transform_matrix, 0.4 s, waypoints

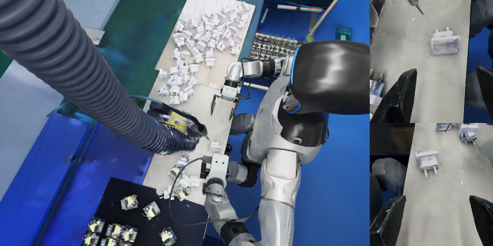R 142 -55 58, 0 89 -45, 100 -1 -2, 63. L 123 119 64, 11 -72 -69, -99 -14 -1, 56. Camera 194 236 758, 10 -30 -95, -95 -30 0
right matrix: 0.026 1.000 0.002 0.142 0.450 -0.013 0.893 -0.055 0.892 -0.023 -0.451 0.058; gripper: 0.063
left matrix: 0.087 -0.990 0.111 0.123 -0.680 -0.141 -0.720 0.119 0.728 -0.013 -0.685 0.064; gripper: 0.056

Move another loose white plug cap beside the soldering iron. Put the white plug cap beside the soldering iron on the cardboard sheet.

right matrix: -0.059 0.968 -0.244 0.142 0.305 0.250 0.919 0.005 0.950 -0.020 -0.310 0.028
left matrix: -0.069 -0.997 -0.022 0.156 -0.791 0.068 -0.609 0.158 0.608 -0.025 -0.793 0.073; gripper: 0.057
